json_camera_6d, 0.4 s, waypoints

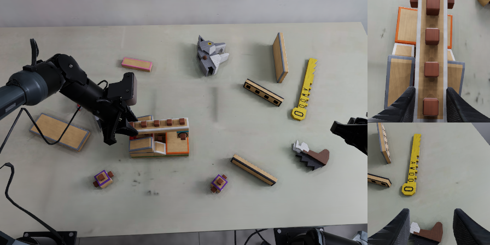R 368 10 541, 22 -32 92, 94 31 -12, 41. L -129 9 668, 50 47 72, 8 81 -58, 31. Camera 717, 2 -44 -90
{"right": {"position": [0.368, 0.010, 0.541], "rotation": [0.242, -0.896, -0.373, 0.944, 0.306, -0.121], "gripper": 0.041}, "left": {"position": [-0.129, 0.009, 0.668], "rotation": [0.860, -0.354, -0.367, 0.084, 0.808, -0.583], "gripper": 0.031}}

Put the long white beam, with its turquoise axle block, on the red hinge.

{"right": {"position": [0.367, 0.016, 0.550], "rotation": [0.261, -0.906, -0.334, 0.943, 0.314, -0.114], "gripper": 0.042}, "left": {"position": [-0.130, 0.012, 0.673], "rotation": [0.874, -0.330, -0.357, 0.056, 0.798, -0.600], "gripper": 0.000}}
